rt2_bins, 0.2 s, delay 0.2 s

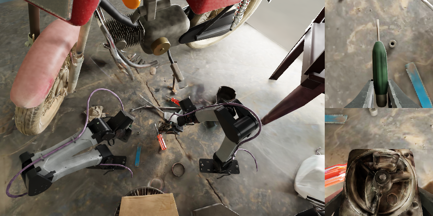R 208 -20 50, -8 74 -67, 100 6 -6, 67. L 139 194 129, 40 -12 -91, -42 -91 -7, 14. Camera -186 1 908, 52 1 -85, 3 -100 1

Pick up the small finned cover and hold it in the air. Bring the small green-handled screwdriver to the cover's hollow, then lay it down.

0 125 146 127 127 129 147 182 124 127 130 130 133 110 255
